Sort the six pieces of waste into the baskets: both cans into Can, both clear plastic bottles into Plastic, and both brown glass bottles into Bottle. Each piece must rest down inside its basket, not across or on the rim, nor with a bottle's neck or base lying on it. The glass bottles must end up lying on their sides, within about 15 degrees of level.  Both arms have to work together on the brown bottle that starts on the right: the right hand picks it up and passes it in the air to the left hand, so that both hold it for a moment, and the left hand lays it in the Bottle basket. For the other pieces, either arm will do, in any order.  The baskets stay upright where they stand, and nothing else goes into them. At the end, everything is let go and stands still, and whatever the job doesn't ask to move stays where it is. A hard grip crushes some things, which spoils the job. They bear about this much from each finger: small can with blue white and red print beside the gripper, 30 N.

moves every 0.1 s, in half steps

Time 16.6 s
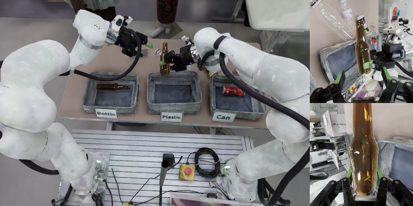C564 R511713409418557502557582498054e606625309 L496697420582557497557418498084e409625313

L550536498
L578554500
L582556504
L566544505
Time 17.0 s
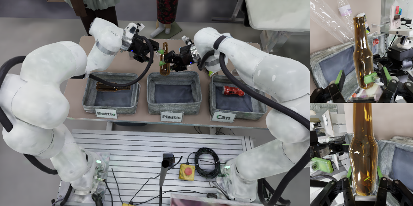C564 R511713409418557502557582498054e606625309 L510708419582558497558418499084e417626317

L550532504
L532518502
L524514503
L516510505502500498460
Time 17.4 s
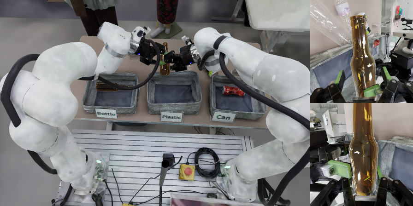C564 R511713409418557502557582498054e606625309 L517712419582558497558418498083e422627320

L512506503502500498460
L506504502500500500460
L504502502500500500464
L502502504500500500474
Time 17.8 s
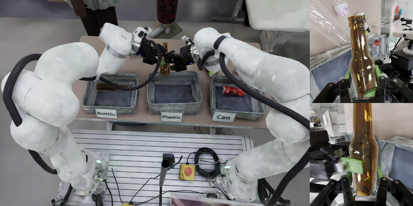C564 R511713409418557502557582498054e606625309 L518712419582557498557418498054e423627320

L502502504500500500481
L502502504500500500481
L502502502500500500481
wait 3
R498500500500500500526
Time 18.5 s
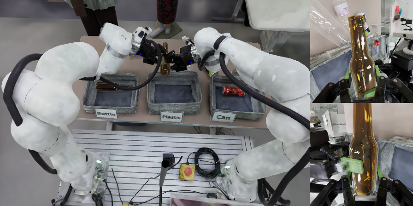C564 R512713409418557502557582498054e606625309 L518712419582557497557418498054e423627320

R500498500500500500526
R512490499500500500526
R530484501500502500517 L500496500
R561480513500500496507 L500492500
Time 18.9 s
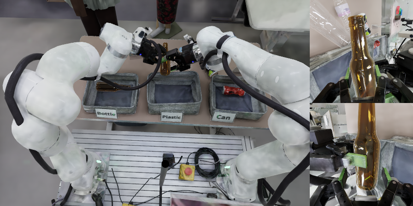C564 R515710410418557503557582499081e607625308 L518713419582557498557418498054e423627321

R581480526500498494500 L500496498
R583508562501492472500 L500498496
R574538587504486454500
R551560606505484444500
